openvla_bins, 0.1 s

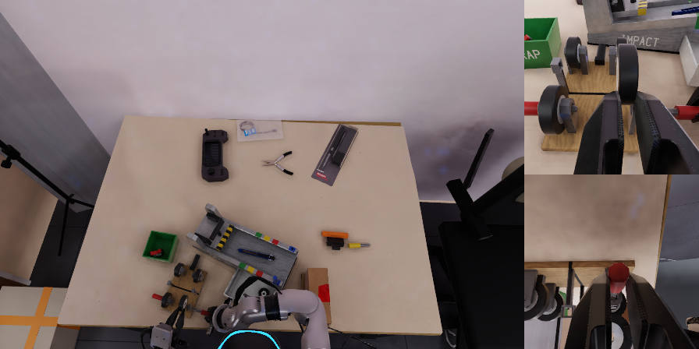R -160 412 981, -58 23 78, -29 83 -47, 12. L -235 395 954, 27 -69 67, 96 25 -14, 12. Camera 1099, -1 -48 -88

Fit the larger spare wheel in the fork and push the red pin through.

128 128 128 128 128 128 0 128 127 128 128 128 128 0
